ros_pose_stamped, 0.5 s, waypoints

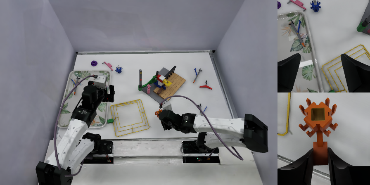R 136 -104 60, 53 28 -80, 44 -90 -2, 26. L 280 234 202, 89 -22 -39, -24 -97 0, 82. Camera -173 54 959, 50 0 -87, -1 -100 0
right_pose: {position: {x: 0.1361, y: -0.1038, z: 0.0604}, orientation: {x: -0.924, y: -0.213, z: -0.305, w: 0.083}}
right_gripper: {position: 0.0259}
left_pose: {position: {x: 0.2800, y: 0.2344, z: 0.2019}, orientation: {x: 0.828, y: -0.100, z: 0.548, w: 0.069}}
left_gripper: {position: 0.0818}

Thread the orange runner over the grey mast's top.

right_pose: {position: {x: 0.1873, y: -0.0544, z: 0.1625}, orientation: {x: -0.908, y: -0.203, z: -0.355, w: 0.089}}
right_gripper: {position: 0.0000}
left_pose: {position: {x: 0.2796, y: 0.2334, z: 0.2001}, orientation: {x: 0.828, y: -0.101, z: 0.547, w: 0.069}}
left_gripper: {position: 0.0830}
